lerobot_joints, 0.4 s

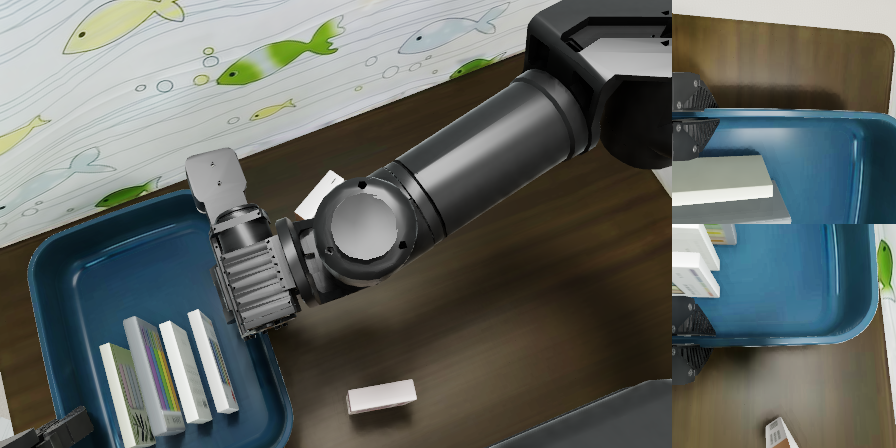R joints -85 -18 100 -114 -158 -13 -73, 336 100 96, 14 16 -98, 2 -99 -16, 6. L joints -87 114 -99 -141 125 45 39, 278 329 95, 32 -14 -94, 1 -99 15, 6. Camera 159 55 766, 33 -13 -94, -36 -93 0
{"right_j1.pos": -84.8, "right_j2.pos": -17.6, "right_j3.pos": 100.1, "right_j4.pos": -114.2, "right_j5.pos": -157.8, "right_j6.pos": -12.9, "right_j7.pos": -72.8, "right_grip.pos": 5, "left_j1.pos": -86.9, "left_j2.pos": 113.9, "left_j3.pos": -98.6, "left_j4.pos": -141.0, "left_j5.pos": 124.9, "left_j6.pos": 44.6, "left_j7.pos": 38.6, "left_grip.pos": 5}

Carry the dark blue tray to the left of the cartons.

{"right_j1.pos": -82.6, "right_j2.pos": -16.9, "right_j3.pos": 102.6, "right_j4.pos": -112.5, "right_j5.pos": -155.9, "right_j6.pos": -13.1, "right_j7.pos": -70.6, "right_grip.pos": 0, "left_j1.pos": -83.7, "left_j2.pos": 112.1, "left_j3.pos": -102.1, "left_j4.pos": -139.9, "left_j5.pos": 119.7, "left_j6.pos": 40.3, "left_j7.pos": 35.9, "left_grip.pos": 0}
